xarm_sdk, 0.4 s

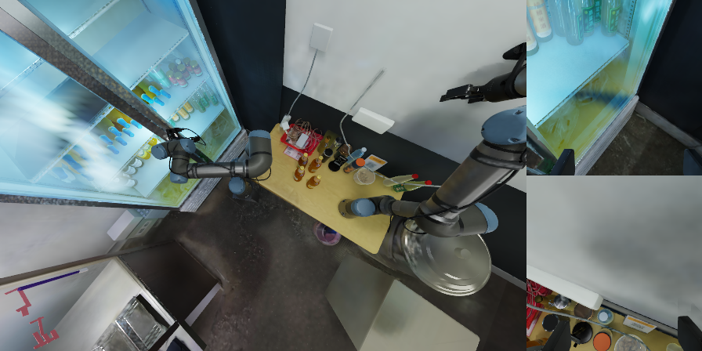R 383 -472 705, 46 2 -89, 3 -100 -1, 88. L 242 743 381, 68 7 -73, 21 -97 11, 88. Camera -145 106 1226, 23 14 -96, 19 -98 -9
right.set_servo_cartesian([383.3, -471.8, 705.0, -179.3, -27.5, 1.4])
right.set_gripper_position(850)
left.set_servo_cartesian([242.3, 742.6, 381.3, 171.6, -42.4, 18.1])
left.set_gripper_position(850)

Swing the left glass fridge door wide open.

left.set_servo_cartesian([148.3, 806.6, 386.5, 176.7, -52.0, 23.9])
